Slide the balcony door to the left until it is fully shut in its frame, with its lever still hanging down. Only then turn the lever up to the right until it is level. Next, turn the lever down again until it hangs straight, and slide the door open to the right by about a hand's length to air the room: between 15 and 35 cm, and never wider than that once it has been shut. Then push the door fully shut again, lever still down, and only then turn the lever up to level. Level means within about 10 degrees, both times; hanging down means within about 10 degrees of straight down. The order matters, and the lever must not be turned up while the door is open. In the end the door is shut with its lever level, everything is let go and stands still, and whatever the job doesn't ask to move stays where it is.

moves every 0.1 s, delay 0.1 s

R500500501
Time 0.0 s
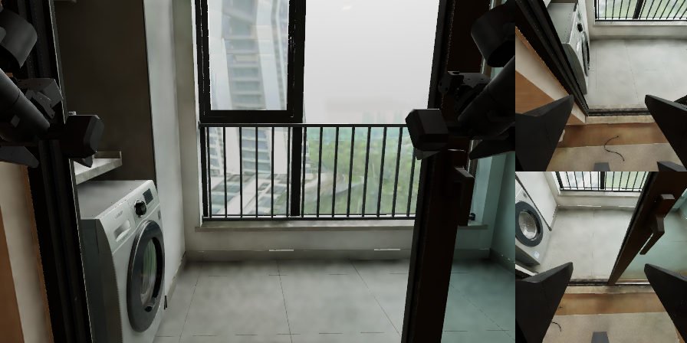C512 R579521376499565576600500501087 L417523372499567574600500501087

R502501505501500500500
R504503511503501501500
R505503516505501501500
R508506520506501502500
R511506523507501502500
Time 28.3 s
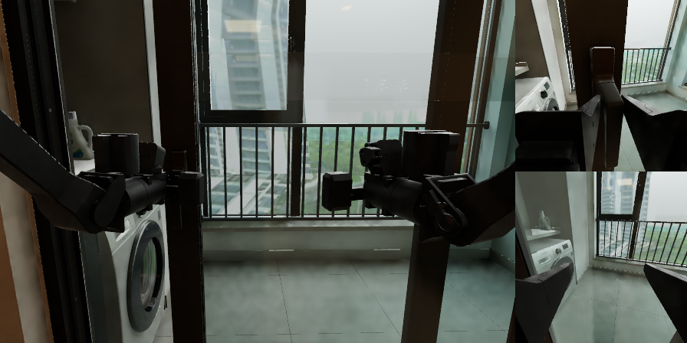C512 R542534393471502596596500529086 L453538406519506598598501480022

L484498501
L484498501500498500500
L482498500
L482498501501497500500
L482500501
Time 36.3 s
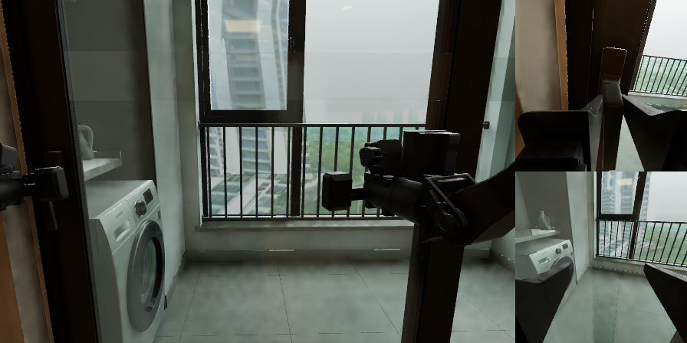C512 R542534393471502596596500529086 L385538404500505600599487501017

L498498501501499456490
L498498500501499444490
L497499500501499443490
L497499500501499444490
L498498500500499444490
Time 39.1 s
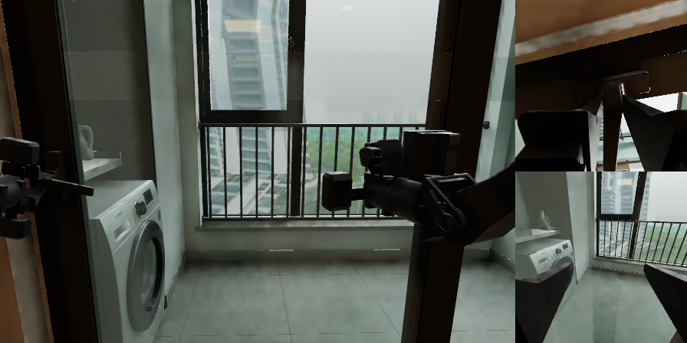C512 R542534393471502596596500529086 L385538405500505600547412505017

L497499500500499558490
L496498500500499558490
L497498500500499554490
L498497500501499551490
L498499500500499536490
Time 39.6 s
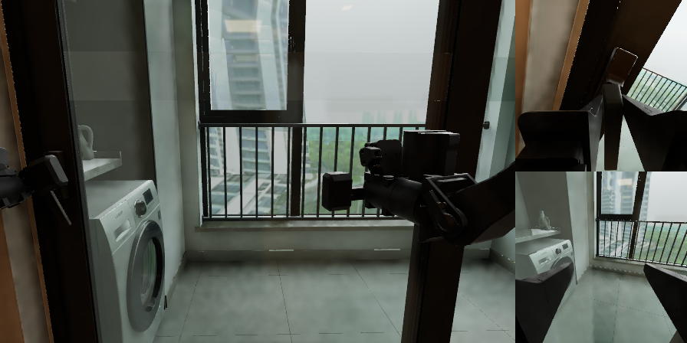C512 R542534393471502596596500529086 L385538405499505600598478502017

L497499500500499522490
L498498500500500509490
L498499500500499503490
L499499500
hold
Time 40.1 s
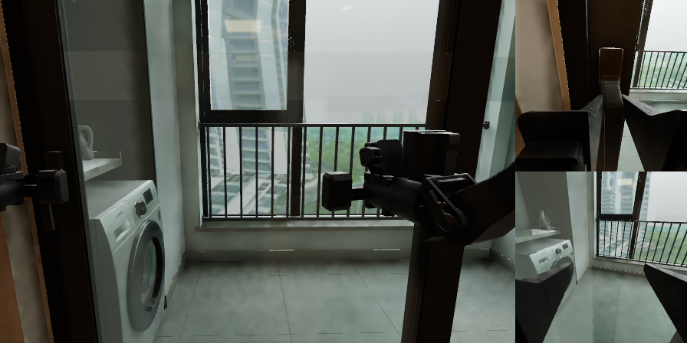C512 R542534393471502596596500529086 L385537405499505600600498501017

L500499500
L503500500
L506500500
L508499500
L512500500
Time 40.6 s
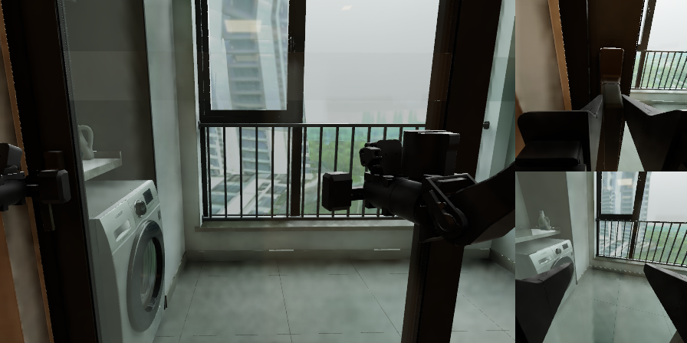C512 R542534393471502596596500529086 L385537404496505600600498504017

L514499500
L518501501
L520500501
L522500500
L523499501
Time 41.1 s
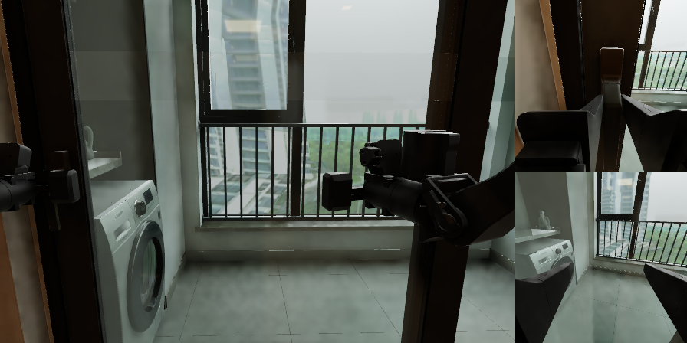C512 R542534393471502596596500529086 L391537405493505600600499507018

L522499501
L521500500
L520499501
L519500501
L514499500
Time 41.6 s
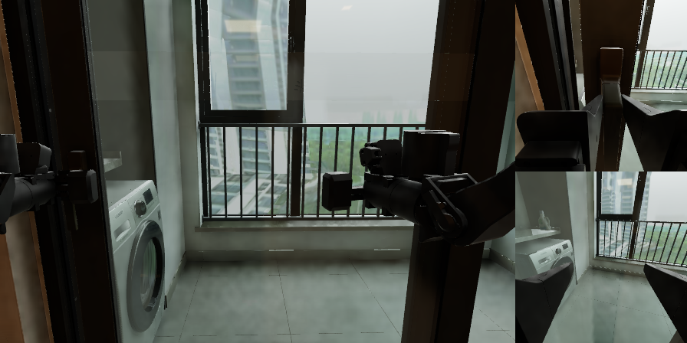C512 R542534393471502596596500529086 L399537405495506600600499505018

L513499501
L515499501
L516499500
L517499500
L517500501
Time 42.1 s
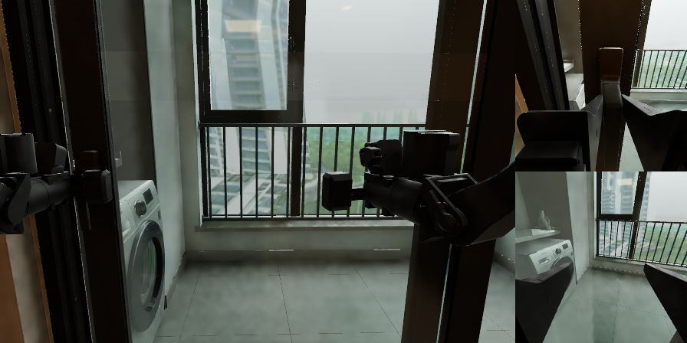C512 R542534393471502596596500529086 L406537405495506600600499505018

L517499501
L518499500
L519499500
L515499500
L515499501
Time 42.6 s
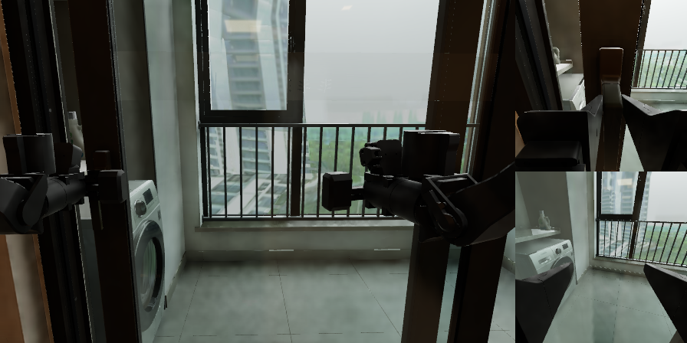C512 R542534393471502596596500529086 L413537405495506600600500505018

L516499500
L516498500
L516499500
L515499501
L515499501
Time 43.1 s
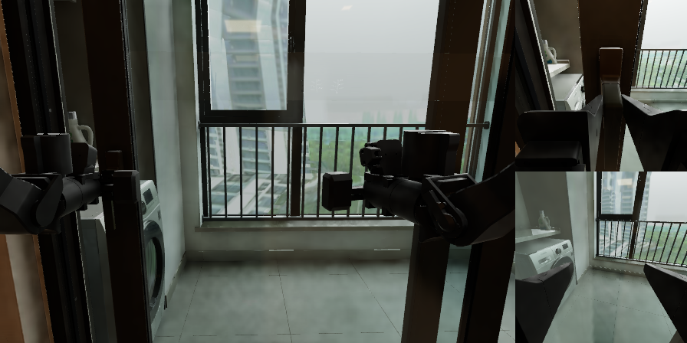C512 R542534393471502596596500529086 L419537405496506600600500504018

L513499500
L511499500
L510499501
L509499501
L509499500
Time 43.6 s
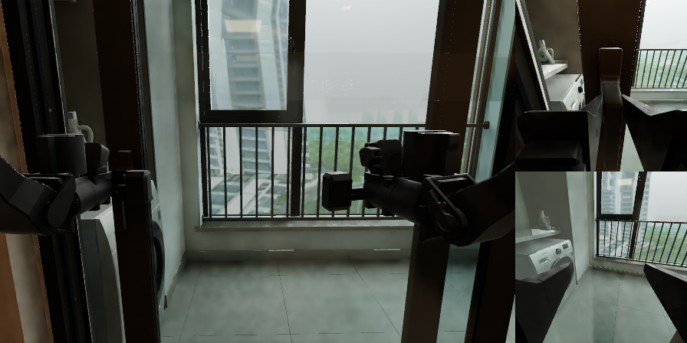C512 R542534393471502596596500529086 L424537405496505600600501504018

L508498500
L505498500
L505499501
L505499501
L506500500
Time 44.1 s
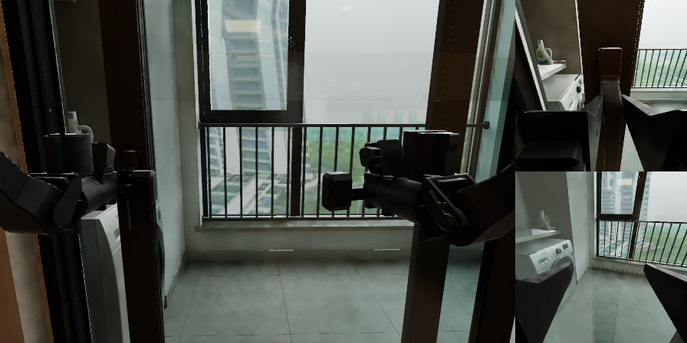C512 R542534393471502596596500529086 L427537406496506600600501504018

L506499500
L507499501
L506499501
L507498500
L507499500
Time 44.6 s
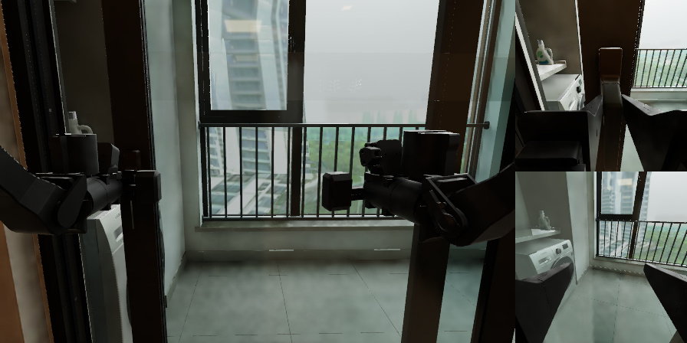C512 R542534393471502596596500529086 L429537406496505600600501504018

L507499501
L507499501
L507498500
L505498500
L504498500
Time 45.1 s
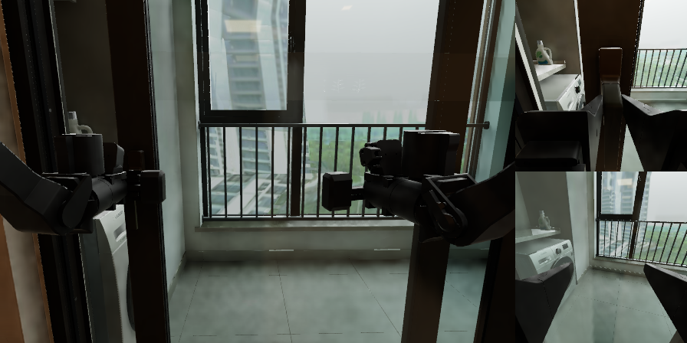C512 R542534393471502596596500529086 L431537406496505600600501504018

L502499500
L502498501
hold
L501498500
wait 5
L500499500
L498499500
L496499500
L494499500
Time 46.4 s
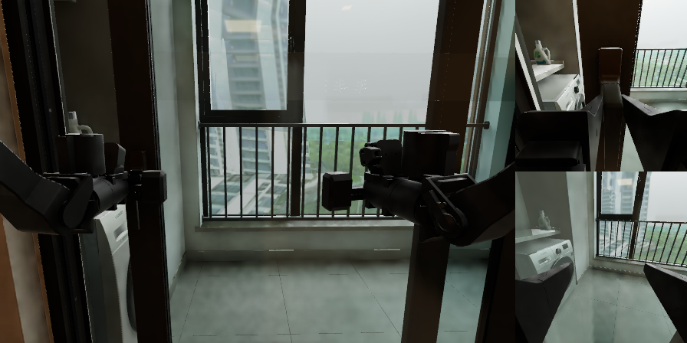C512 R542534393471502596596500529086 L431537406498506600600501502017

L491499500
L488500500
L485499500
L482500500
L480500500
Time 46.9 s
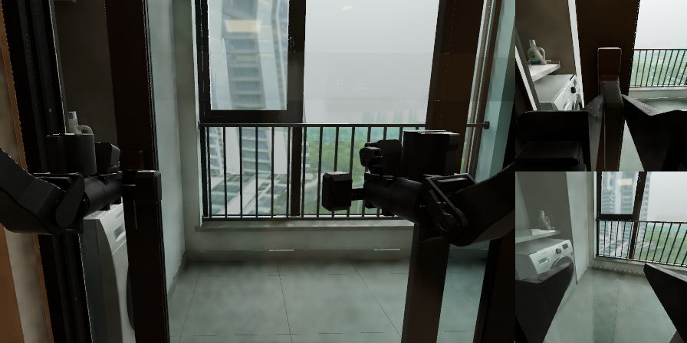C512 R542534393471502596596500529086 L428537406502506600600500498017

L479500500
L478499500
L479500500
L480500500
L480499500
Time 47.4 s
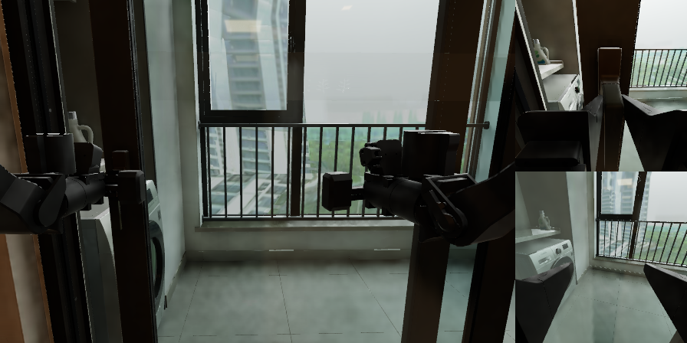C512 R542534393471502596596500529086 L420537405500506600600500500017

L481500500
L487499500
L488499500
L486499500
L486499500
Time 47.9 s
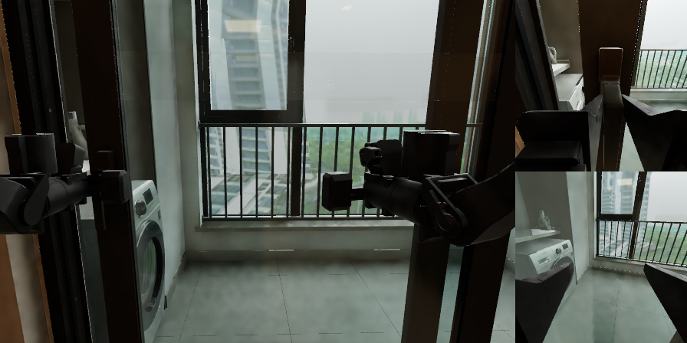C512 R542534393471502596596500529086 L412537405497506600600500503017

L484500500
L485500500
L484499500
L483499500
L482499500
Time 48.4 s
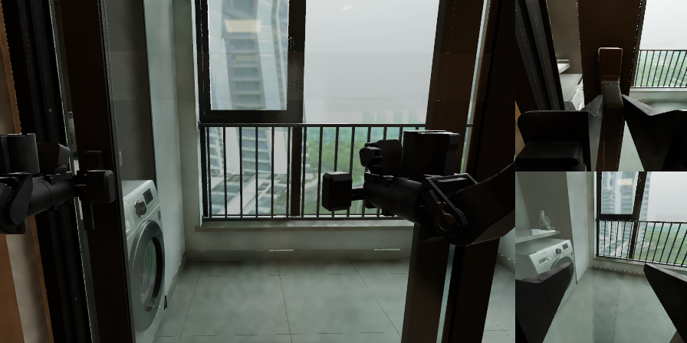C512 R542534393471502596596500529086 L406537405500506600600499500017

L487499500
L486499500
L484499500
L484500500
L485500500
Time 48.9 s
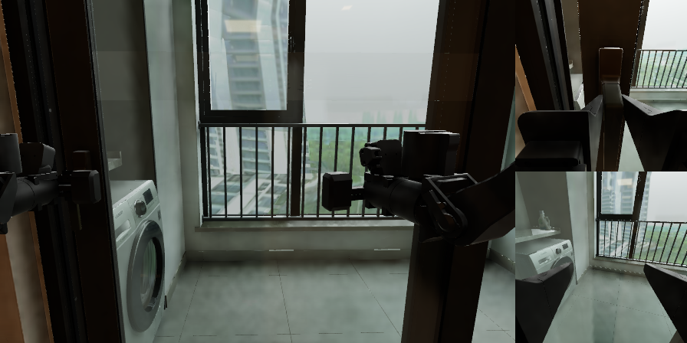C512 R542534393471502596596500529086 L398537405499506600600499501017

L485499500
L487499500
L488499500
L488499500
L489499500
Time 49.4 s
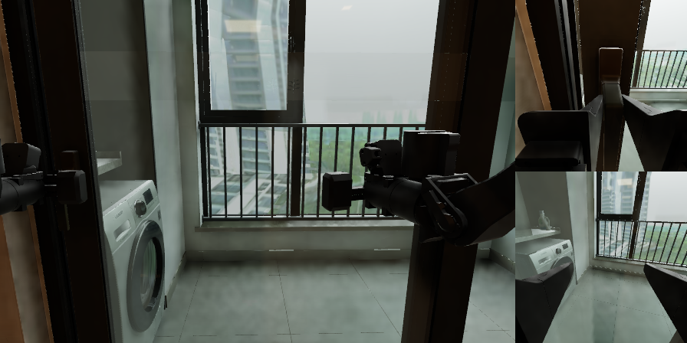C512 R542534393471502596596500529086 L392537405499505600600499501017

L491499500
L492499500
L495500500
L495499500
L494499500
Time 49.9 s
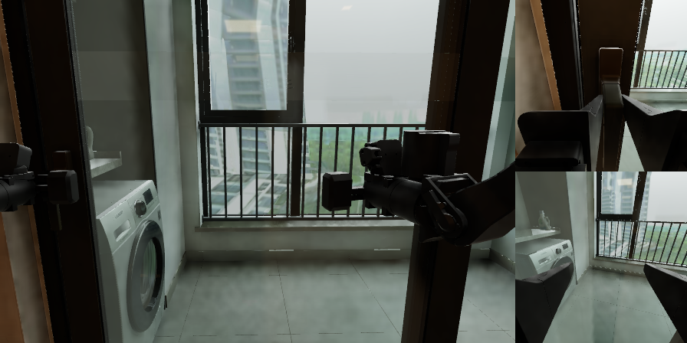C512 R542534393471502596596500529086 L389537405498505600600499502017

L495500500
L495499500
L495499500
L494499500
L494499500
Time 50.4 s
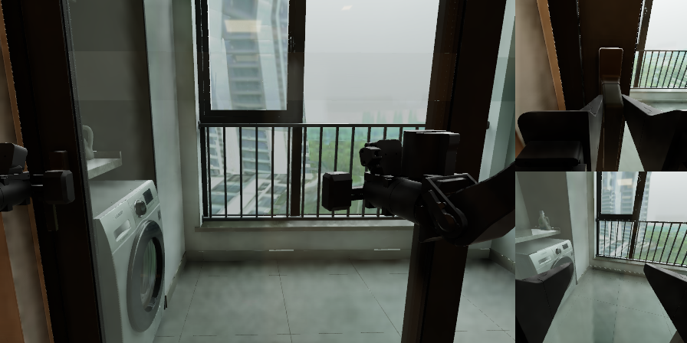C512 R542534393471502596596500529086 L387537405498505600600499502017

L494500500
L494500500
L494499500
L494499500
L494499500
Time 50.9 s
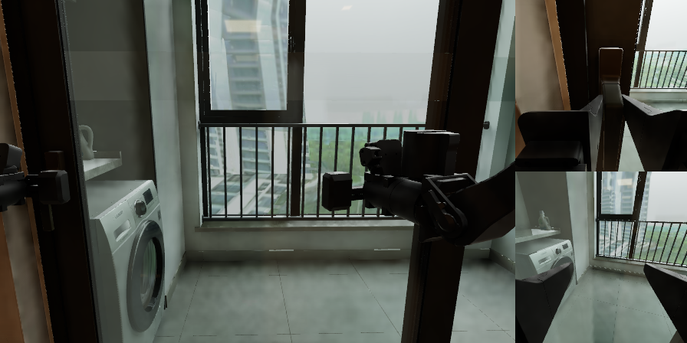C512 R542534393471502596596500529086 L385537405499505600600499501017

L496499501
L496499501
L497499500
L497499500
L496499500
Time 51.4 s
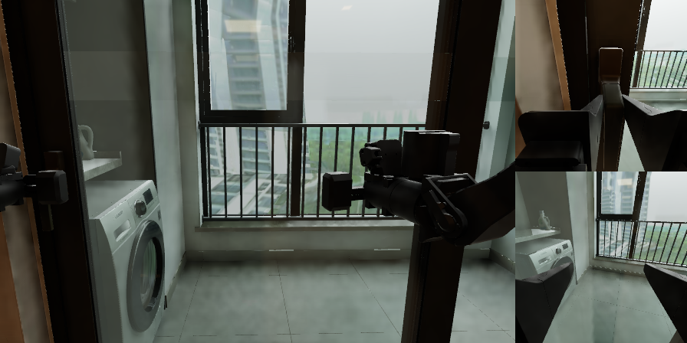C512 R542534393471502596596500529086 L385537405500505600600499500017

L497499500
L497499500
L497499500
L497499500
L497499500
L497499500
L497499500
L497499500
L496499500
L497499500
L498499500501499493490
L500499500501499486490
L499500500500499467490
L498499500500499452490
L498499500501499444490
L498499500501499443490
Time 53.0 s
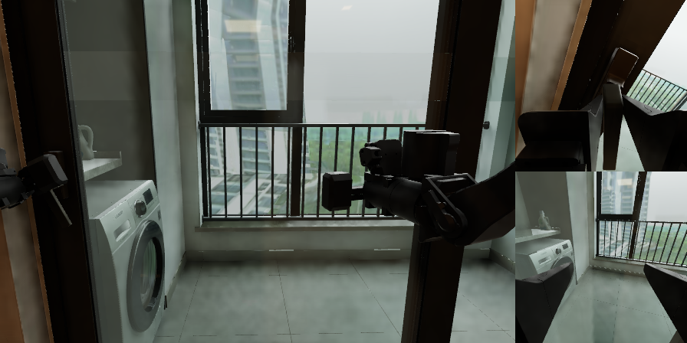C512 R542534393471502596596500529086 L385538405500505600582442503017

L498500500500499443490
L497498500501499444490
L497498500501499452490
L497499500501499460490
L496498500500498478490
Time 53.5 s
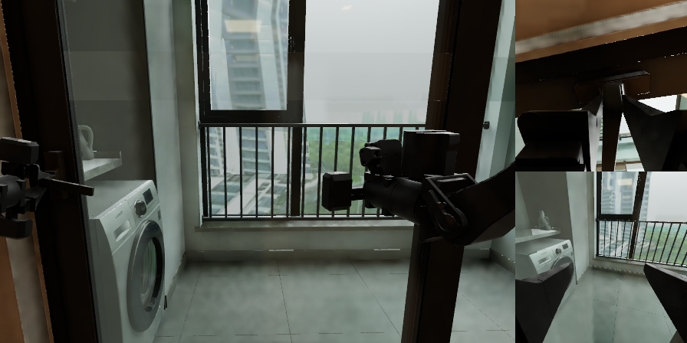C512 R542534393471502596596500529086 L385538405501505600508400505017

L497499500500498493490
L497498500
L497498500
L496499500
L496499500
L497498500
L497499500
L497498500
L496498500
L496498500
L497498500
L497498500
L497498500
L496499500
L496498500
L496499500
L496498500501499500524
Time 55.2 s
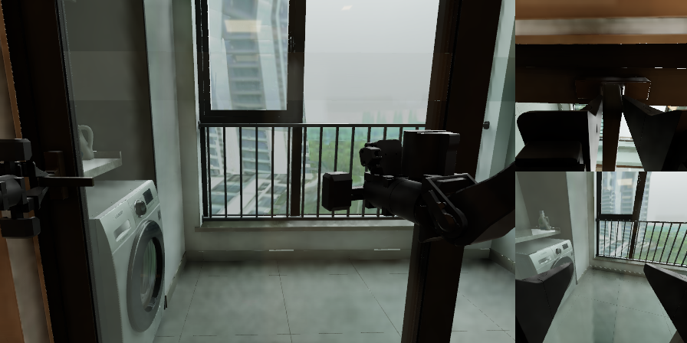C512 R542534393471502596596500529086 L385538405500505600500400505017

L497498500501499500524
L496499500500499500519
hold
L502500500
hold
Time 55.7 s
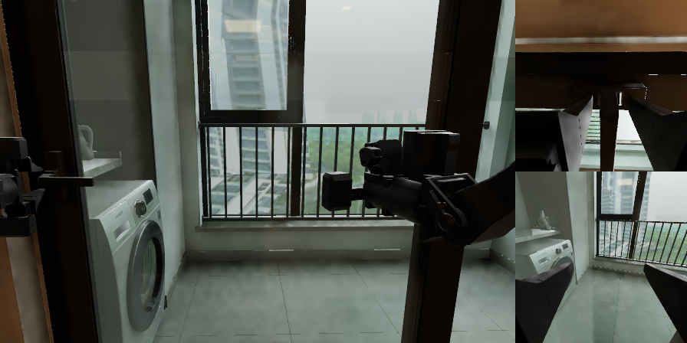C512 R542534393471502596596500529086 L383537405498504600500400504040

hold
hold
L502500494500500500540
L504500488500500500540
L505500486500500500532
L504500487500500500510
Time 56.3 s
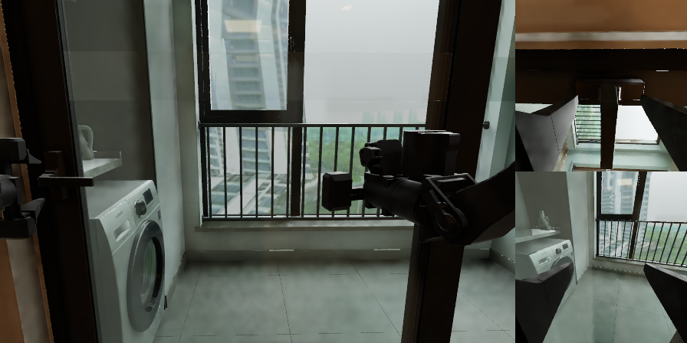C512 R542534393471502596596500529086 L385537401498505600500400505084

L505499487
L504501488
L504500490
L504500491
L502501494
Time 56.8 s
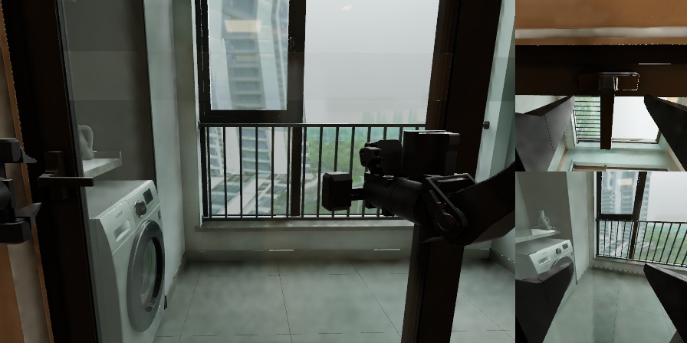C512 R542534393471502596596500529086 L387536395498504600500400504084

L502501495
L502500494
L502500493
L501500494
L502500494
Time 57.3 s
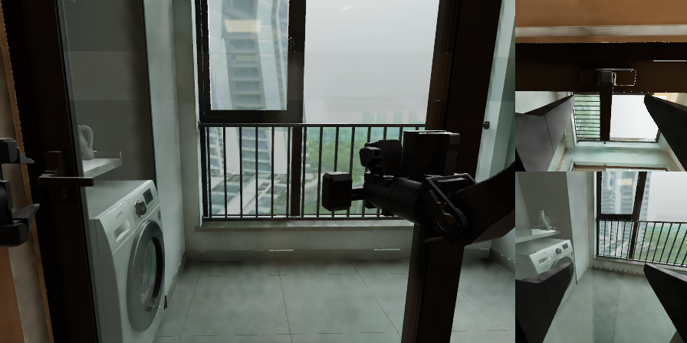C512 R542534393471502596596500529086 L388537393498504600500400504084

L501499495
L501500495
L502501495
L501501496
L501500496
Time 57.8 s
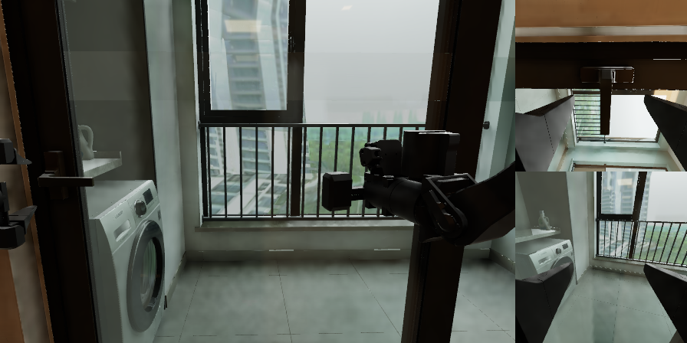C512 R542534393471502596596500529086 L388536390498504600500400504084

L502500496
L502501495
L501500495
L501500495
L501499496
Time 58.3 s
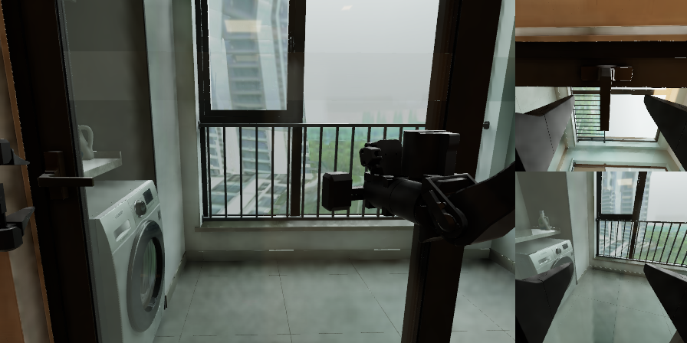C512 R542534393471502596596500529086 L389536388498504600500400504084

L501500497
hold
hold
hold
hold
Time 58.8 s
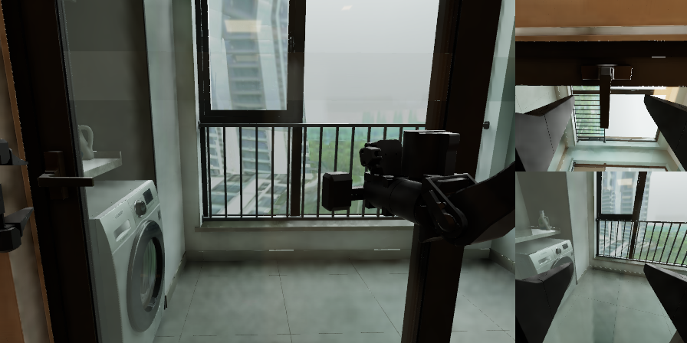C512 R542534393471502596596500529086 L389536387498504600500400504084

hold
hold
hold
hold
hold
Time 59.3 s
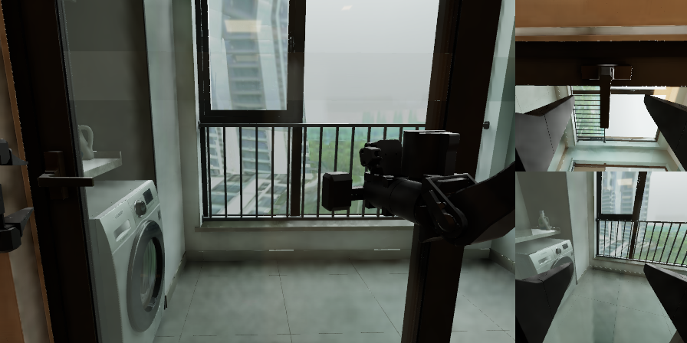C512 R542534393471502596596500529086 L389536387498504600500400504084

hold
hold
hold
hold
hold
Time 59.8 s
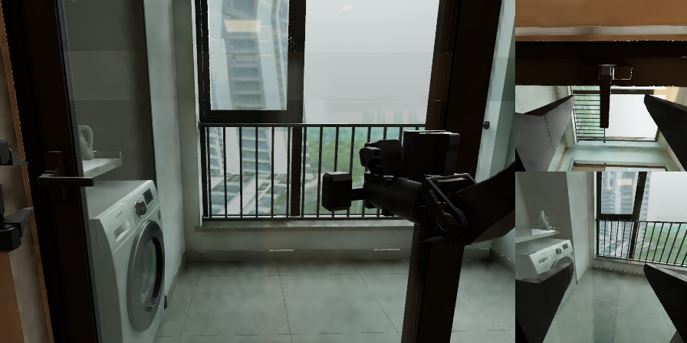C512 R542534393471502596596500529086 L389536387498504600500400504084

done
